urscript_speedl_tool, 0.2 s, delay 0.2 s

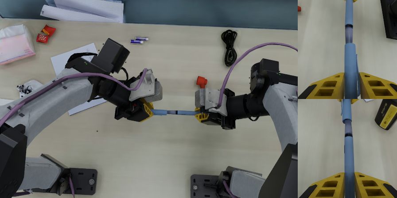R 136 691 172, -74 67 3, 5 1 100, 10. L 0 690 177, 71 66 -24, -2 -33 -94, 16. Camera 796, 0 96 29, 100 0 0

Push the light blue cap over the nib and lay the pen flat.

speedl(in_tool([0.005, -0.001, 0.003, 0.00, 0.00, 0.00]), a=5) # right
rq_move(255) # right
speedl(in_tool([0.017, 0.002, 0.009, -0.01, 0.02, 0.01]), a=5) # left
rq_move(255) # left
